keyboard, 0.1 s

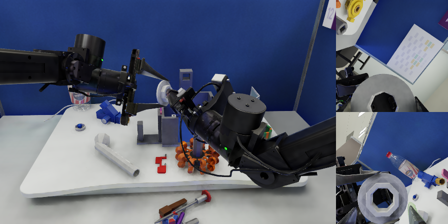R 17 255 525, -57 -13 82, 41 82 41, 50. L -12 251 550, 96 26 13, 15 -82 55, 60. Camera 465, 0 48 88, 100 0 0

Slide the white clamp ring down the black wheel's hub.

R> a1 w3 x1 L> x41
